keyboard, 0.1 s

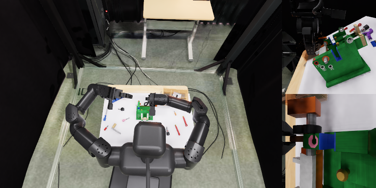R 103 1247 600, 0 88 47, -100 -1 3, 9. L -73 1152 573, 89 45 2, -41 79 46, 15. Camera 1337, 1 89 46, 100 -1 0

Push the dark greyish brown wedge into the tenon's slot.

R> a1 x9 L> x1
